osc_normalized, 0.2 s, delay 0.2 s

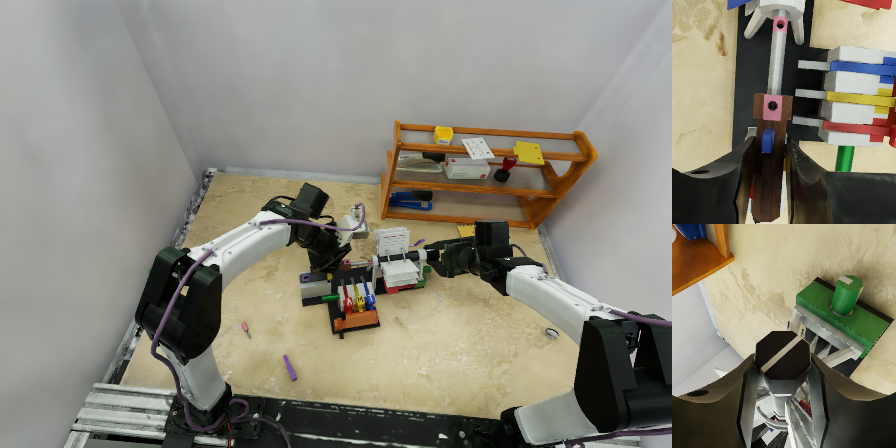R 397 -171 110, 64 26 -73, -71 -18 -68, 38. L 336 78 116, 13 -62 -77, -94 -32 10, 23. Camera -83 53 819, 62 4 -79, 8 -100 2

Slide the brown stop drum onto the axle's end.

[0.000, 0.000, 0.000, 0.000, 0.000, 0.000, 0.47, 0.005, -0.014, 0.004, 0.020, 0.006, 0.008, 0.81]
